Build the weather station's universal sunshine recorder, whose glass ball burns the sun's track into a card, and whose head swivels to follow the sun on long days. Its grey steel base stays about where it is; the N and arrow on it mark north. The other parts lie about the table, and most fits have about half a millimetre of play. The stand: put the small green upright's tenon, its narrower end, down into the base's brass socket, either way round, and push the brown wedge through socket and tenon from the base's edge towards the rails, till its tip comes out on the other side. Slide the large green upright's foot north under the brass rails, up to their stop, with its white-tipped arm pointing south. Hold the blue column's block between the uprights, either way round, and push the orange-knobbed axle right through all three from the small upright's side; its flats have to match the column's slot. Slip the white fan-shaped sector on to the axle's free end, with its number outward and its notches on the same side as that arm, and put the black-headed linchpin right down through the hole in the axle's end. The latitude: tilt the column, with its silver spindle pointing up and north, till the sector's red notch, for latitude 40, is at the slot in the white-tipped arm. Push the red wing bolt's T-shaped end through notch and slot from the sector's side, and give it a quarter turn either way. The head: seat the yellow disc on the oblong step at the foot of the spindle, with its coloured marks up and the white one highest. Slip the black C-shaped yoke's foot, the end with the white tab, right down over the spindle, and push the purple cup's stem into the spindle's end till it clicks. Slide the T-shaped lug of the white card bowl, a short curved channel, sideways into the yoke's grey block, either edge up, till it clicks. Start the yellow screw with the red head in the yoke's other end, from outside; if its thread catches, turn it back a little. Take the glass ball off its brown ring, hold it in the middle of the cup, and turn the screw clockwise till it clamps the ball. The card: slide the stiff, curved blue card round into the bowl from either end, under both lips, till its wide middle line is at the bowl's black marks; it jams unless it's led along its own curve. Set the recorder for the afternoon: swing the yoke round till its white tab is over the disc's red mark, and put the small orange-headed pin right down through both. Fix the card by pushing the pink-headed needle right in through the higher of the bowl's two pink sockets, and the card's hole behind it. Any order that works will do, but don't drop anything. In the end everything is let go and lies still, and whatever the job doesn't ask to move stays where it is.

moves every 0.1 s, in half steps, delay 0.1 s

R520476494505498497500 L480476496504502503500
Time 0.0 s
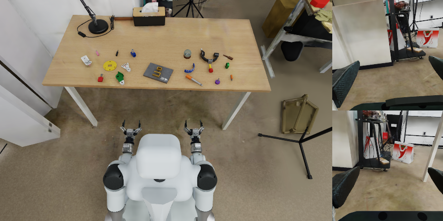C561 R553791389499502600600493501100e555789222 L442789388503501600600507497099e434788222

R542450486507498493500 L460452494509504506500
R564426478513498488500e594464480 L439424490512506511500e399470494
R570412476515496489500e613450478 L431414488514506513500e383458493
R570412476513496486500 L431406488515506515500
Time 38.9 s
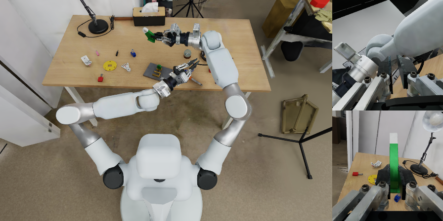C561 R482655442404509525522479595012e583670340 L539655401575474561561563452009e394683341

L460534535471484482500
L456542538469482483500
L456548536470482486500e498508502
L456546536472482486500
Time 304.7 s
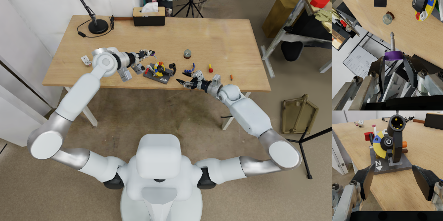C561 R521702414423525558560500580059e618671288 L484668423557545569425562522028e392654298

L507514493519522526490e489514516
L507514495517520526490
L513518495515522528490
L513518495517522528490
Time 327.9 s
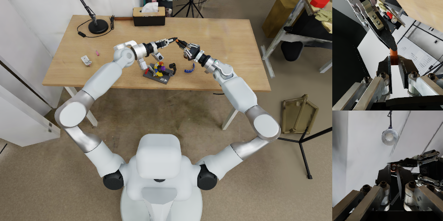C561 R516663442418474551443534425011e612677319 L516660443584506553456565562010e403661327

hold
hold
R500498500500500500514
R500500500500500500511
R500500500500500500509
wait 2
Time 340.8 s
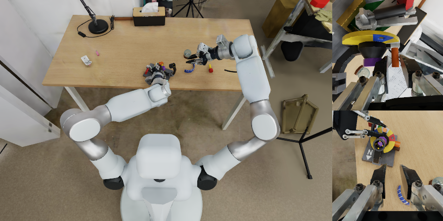C561 R531682423430563533524477594022e601663315 L492697431501533595440425526018e422644310

R515516515519488469500 L497474473485498474500
R512512513516486471500 L495470485480496467500
R512512513514486470500 L496464489482494466500e479498471
R513514515514486470500 L494464491482494466500e486496471
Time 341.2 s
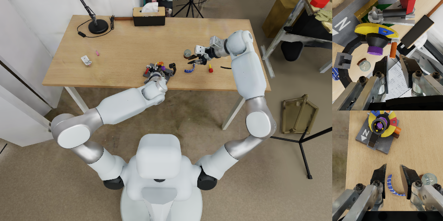C561 R534686426442574535507462592022e595659316 L492694425506544590427441534018e415644305

R512516513514484470500 L491464492482496468500
R512516513512484470500 L489466494482496466538
R512516513513484468500 L491470494482496466538
R512516513511484467500 L491474492482498466527e477504481
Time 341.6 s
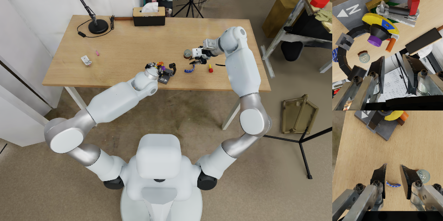C561 R536690428455582536487454588022e589656318 L490689422515554583414465538038e410645301

R512514511508482469500 L489474494483498464509e478506479
R510512512508482469500 L482472496485496464500
R511516515508484469500e454480503 L482476498487498465500
R510516512508484469500e453478501 L484480497487500465500
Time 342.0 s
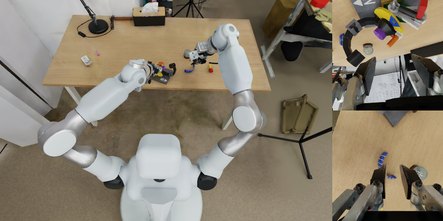C561 R538693431470588537464454581022e582654320 L489685420529559575409493540055e404647299

R514512513507484467500 L482486498485500464500
R514512513505482466500 L484486499485500464500
R510514512504482468500 L482486500485500462500e462524496
R512516513504484468500 L482486498487502463500e460526494
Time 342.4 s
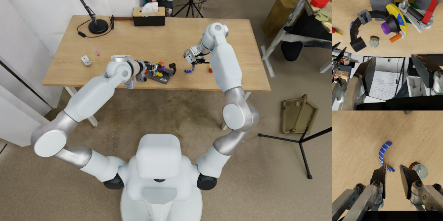C561 R541697433487592538444462573022e574651321 L486683419545558568411522540055e395653299

R510516512504484468500 L478484500487500463500
R506516509502482468500 L478484500487500463500
R508516510501482465500 L479490502487500463500
R510516512501484465500 L477490501487498463500
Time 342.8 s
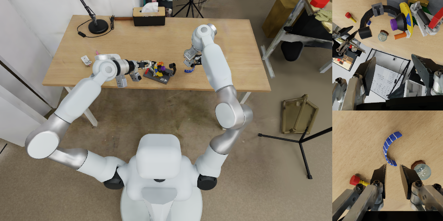C561 R543700435505592540427476564022e567650322 L483680418560550563421548538055e386659298

R508518512500484467500 L478494500487500463500
R508522510500484469500 L480494500489500463500
R506526509500486469500 L477498503489498463500
R503542505500492482500 L478498500489500463500
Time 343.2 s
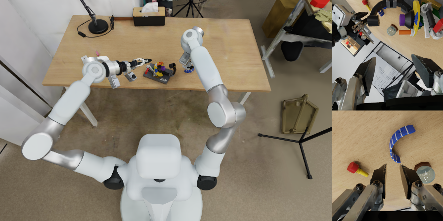C561 R546704438522588542417495555022e561649323 L478677418572537559437571532055e378668298

R500554500500496492500e516508509 L475498501489500463500
R504534499e527510509 L475500503490498461500
R494514499 L475500501491498462500e462560498
R496498501 L475504501491500463500
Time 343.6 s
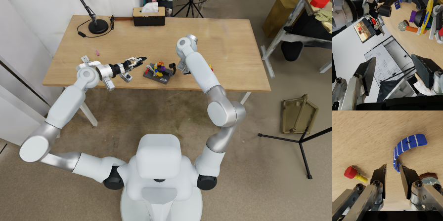C561 R546712438527587542415501553022e562650325 L473676419580519557460588526055e370678298

L477500501491500462500
L475498503491498462500
L473504503489496463500
Re511506506 L471506504489496463500
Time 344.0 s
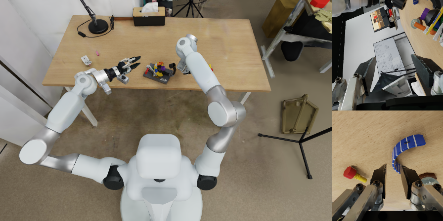C561 R546712438527587542415501553022e562650325 L468675419582500558486597521055e364689297

Re513506507 L471506504491496463500
L468508506491494463500
L471508504490494461500
L471510504489494463500
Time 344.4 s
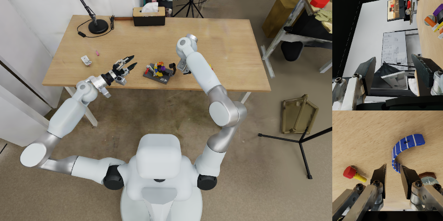C561 R546711438526587542415500553022e564650325 L461675420577481561512598514055e360698295

L468512506491494463500
L466510507491492463500
L465514509489492465500
L466512507489492465500
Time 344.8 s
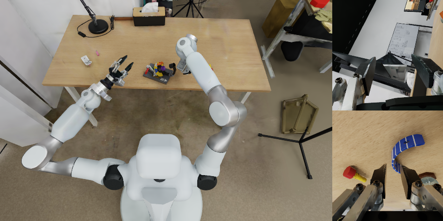C561 R546711438527587542415500553022e564651325 L454676422566466567538592510055e358704293

L463514509489490463500
L463516509489490463500
L463516509489490465500
L461516510488488467500
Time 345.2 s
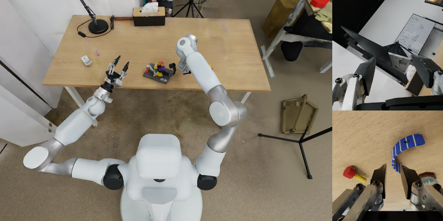C561 R546711438527587542415500553022e564651325 L445677424550455574561579507055e358708292

L462516509488488467500
L461518510488486467500
L459518512486486467500
L463518511486486469500
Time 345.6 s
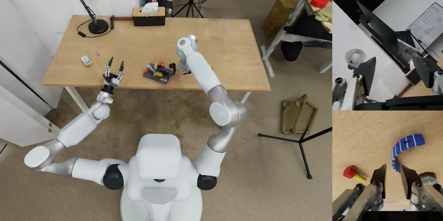C561 R546711438527587542415500553022e564651325 L435680427530451582578562508055e357709293

L461516510488484469500
L461518512488484471500
L458518514486484471500
L456518514484484470500
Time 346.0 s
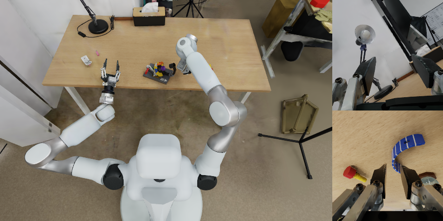C561 R546711438527587542415500553022e564651325 L425684429508455589589543513055e358707296

L459518512485484472500
L456518514485482472500
L456518516483480472500
L454516517483480474500
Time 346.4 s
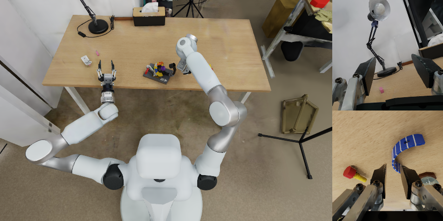C561 R546711438527587542415500553022e564651325 L415689433487467594595524522055e360703300

L449518518483480474500
L443520519482478476500
L443520521482478478500
L440520523480478478500
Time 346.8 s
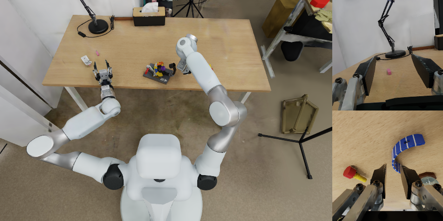C561 R546711438527587542415500553022e564651325 L404694436468485593594510534055e362698304

L438520524480478480500
L436520524480476480500
L434522523478476479500
L438520522479478483500
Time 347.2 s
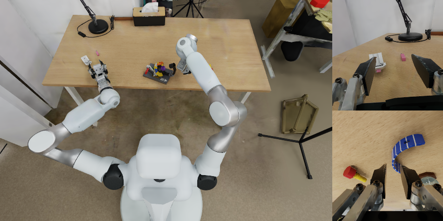C561 R546711438527587542415500553022e564651325 L392701441452507588588502548055e366694309

L445516519482480486500
L456516518486484489500
L474504509493490494500
L487512503498496498500
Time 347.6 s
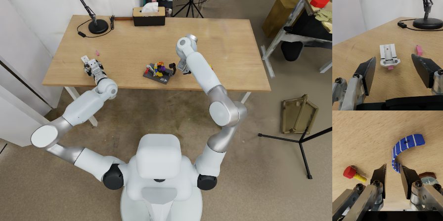C561 R546711438527587542415500553022e564651325 L383705444444521580582500557055e369690313

L495520503498498498500e506488499
L495526503e506484499
L495512503
L495510503498498500500
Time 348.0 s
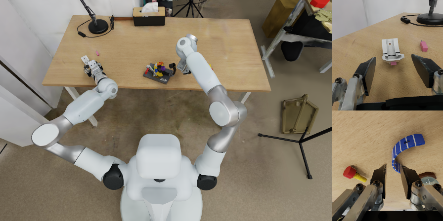C561 R546711438527587542415500553022e564651325 L381709444442524578580500559055e370688314

L497512504
L496514501
L494514501498498498500
L496510501e507486497
